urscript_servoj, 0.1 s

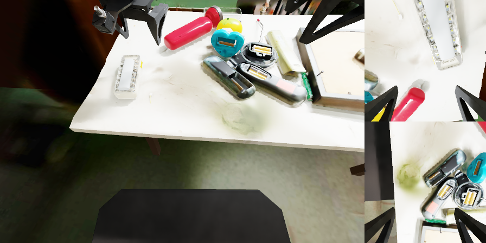R joints -113 49 100 -107 -107 29 77, 479 -154 193, 2 27 -96, 100 -7 0, 84. L joints 110 -28 -115 97 -57 -40 62, 591 125 96, 7 -5 -100, 32 95 -2, 83. Torso joints 280. Base. Camera 218 26 326, 51 0 -86, 0 -100 0
servoj([-1.9728, 0.8596, 1.7534, -1.8741, -1.8745, 0.4999, 1.3408]) # right
rq_move(42) # right
servoj([1.9275, -0.4928, -2.0118, 1.6887, -0.9912, -0.7056, 1.0801]) # left
rq_move(42) # left
set_torso([0.280])
set_base([0.000, 0.000, 0.0000])

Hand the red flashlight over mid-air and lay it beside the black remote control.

rq_move(39) # right
servoj([1.9044, -0.4526, -2.0113, 1.5966, -1.0635, -0.5247, 1.1134]) # left
rq_move(39) # left
set_base([0.000, 0.000, -0.0003])
